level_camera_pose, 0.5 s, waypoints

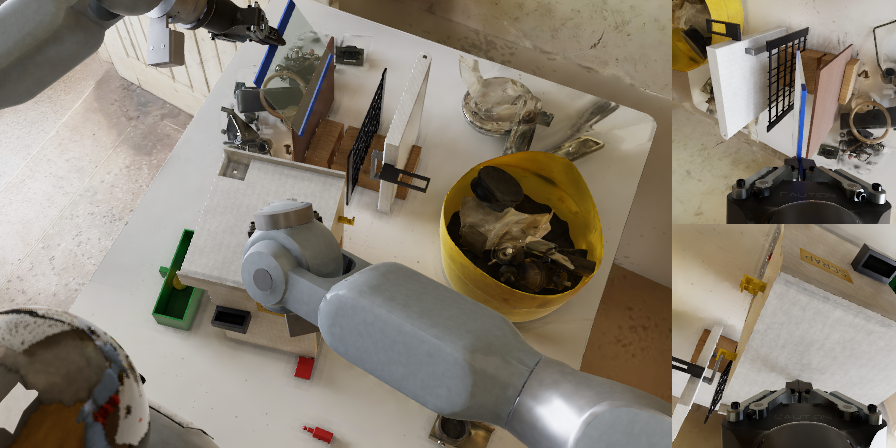R -73 883 456, -12 80 58, -98 0 -20, 0. L -84 847 741, 56 77 32, -83 49 27, 4. Camera 1156, 0 89 46, 100 0 0
R482721364488580558402500480000 L479712435556577532417549527004

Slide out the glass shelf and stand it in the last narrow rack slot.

R482723363489582556402500481000 L492721436538585537409527532000
